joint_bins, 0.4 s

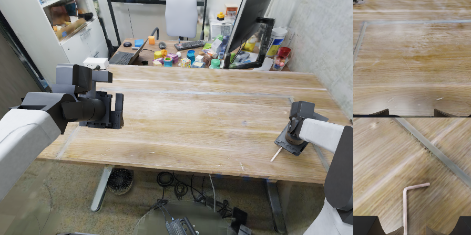R joints -14 108 69 -18 17 23, 404 -388 24, 42 -42 -80, -68 -73 2, 36. L joints -1 73 70 -42 1 0, 335 244 202, 71 -2 -70, -2 -100 1, 73. Camera -21 -6 624, 69 7 -72, 9 -100 -1

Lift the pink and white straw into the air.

118 165 203 57 108 127 128 128 128 128 128 128 128 252
